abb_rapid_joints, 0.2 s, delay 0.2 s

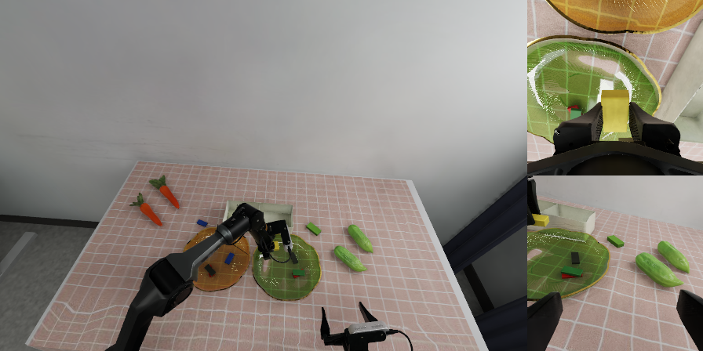R joints 5 0 2 3 19 -13, 178 -274 133, 95 10 -30, 16 -97 17, 100. L joints -37 128 -116 -12 67 44, 377 -59 98, 9 -29 -95, 98 20 3, 28. Camera -41 -44 903, 68 3 -73, 7 -100 3
T_ROB_R: MoveAbsJ [5.0,-0.5,1.8,2.7,18.6,-13.2], vmax, fine, tool0;
T_ROB_R: g_MoveTo 99.8;
T_ROB_L: MoveAbsJ [-37.3,127.5,-115.8,-12.2,66.6,43.7], vmax, fine, tool0;
T_ROB_L: g_MoveTo 28.0;

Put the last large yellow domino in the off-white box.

T_ROB_L: MoveAbsJ [-32.9,130.3,-121.5,-7.7,66.7,25.9], vmax, fine, tool0;
T_ROB_L: g_MoveTo 17.2;
